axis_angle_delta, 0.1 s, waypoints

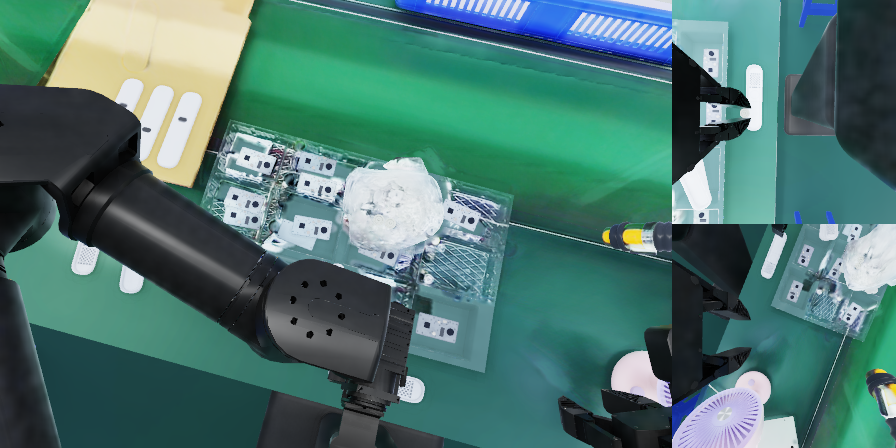R 215 -222 134, 16 7 -98, 37 -93 0, 49. L 176 64 57, -14 0 -99, 0 100 0, 17. Camera 210 111 692, 27 6 -96, 25 -97 1

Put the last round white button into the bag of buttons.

right position: 0.1 0.0 0.0; rotation: 0.36 -0.06 -0.93 0.1; gripper: 4.9
left position: 4.9 -0.8 0.9; rotation: 0.59 0.59 0.54 0.4; gripper: 0.3
